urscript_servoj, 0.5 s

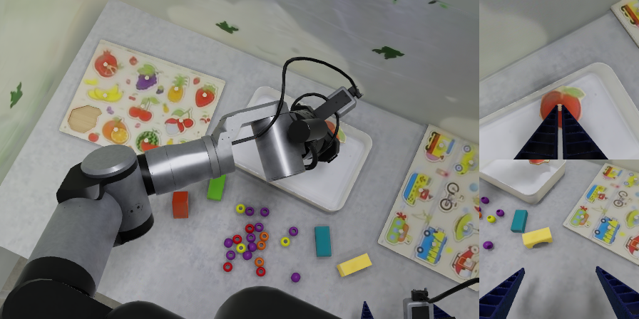R joints 18 -73 31 -137 -2 30 -45, 255 -217 82, 61 36 -71, 51 -86 0, 103. L joints -53 23 -48 -72 33 55 66, 521 18 47, 50 -28 -82, -48 -87 0, 7. Camera 124 33 1119, 24 11 -96, 41 -91 0
servoj([0.3180, -1.2697, 0.5468, -2.3997, -0.0360, 0.5302, -0.7900]) # right
rq_move(1) # right
servoj([-0.9185, 0.4097, -0.8381, -1.2555, 0.5765, 0.9590, 1.1433]) # left
rq_move(237) # left

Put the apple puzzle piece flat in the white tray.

rq_move(0) # right
servoj([-0.9208, 0.3779, -0.8497, -1.1716, 0.5744, 0.9070, 1.1626]) # left
rq_move(255) # left
